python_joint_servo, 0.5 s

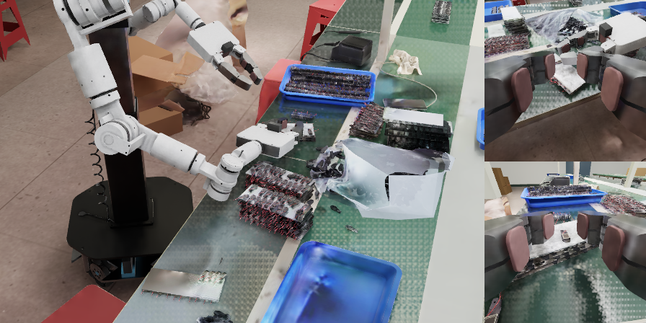R joints 110 -66 -82 -44 102 75 -109, 610 -274 63, 57 79 -23, 81 -59 -2, 43. L joints -81 -102 160 -113 28 59 -13, 491 -156 171, 58 -67 -46, -77 -64 -4, 44. Torso joints 330. Base. Camera 201 -2036 1131, 11 82 -56, 99 -13 0
right.servo_j([1.914, -1.149, -1.433, -0.770, 1.788, 1.307, -1.894])
right.gripper.move(0.043)
left.servo_j([-1.414, -1.773, 2.794, -1.980, 0.490, 1.038, -0.225])
left.gripper.move(0.044)
torso.move(0.330)
base.move(0.000, 0.000, 0.000)

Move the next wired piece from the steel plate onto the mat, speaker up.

right.servo_j([1.914, -1.150, -1.433, -0.759, 1.788, 1.307, -1.902])
left.gripper.move(0.046)
